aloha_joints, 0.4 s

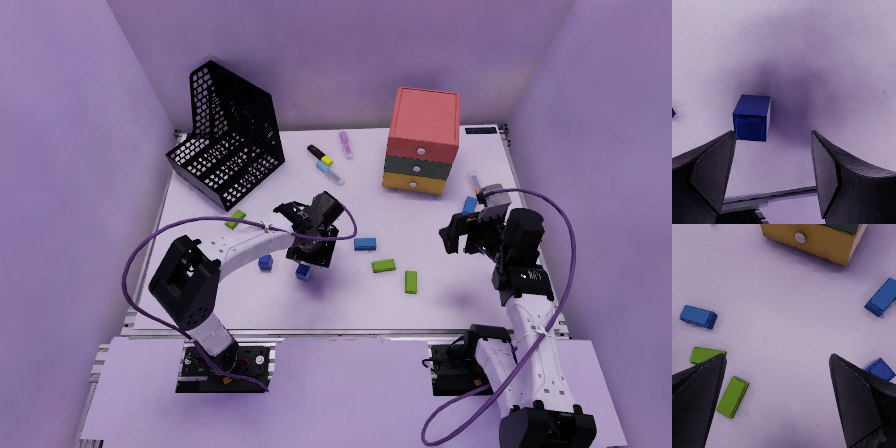R joints -7 40 35 -21 -25 -3, 265 -264 187, 86 33 -39, 30 -94 -13, 82. L joints -45 94 67 -48 -10 -27, 237 92 72, 30 -5 -95, -26 -96 -3, 60. Camera -185 8 952, 52 2 -86, 0 -100 -2
[-0.778, 1.642, 1.169, -0.831, -0.169, -0.477, 0.72, -0.122, 0.705, 0.613, -0.361, -0.443, -0.058, 1.00]

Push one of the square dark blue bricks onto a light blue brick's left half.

[-0.754, 1.541, 1.084, -0.805, -0.142, -0.400, 0.71, -0.122, 0.705, 0.613, -0.361, -0.443, -0.058, 1.00]
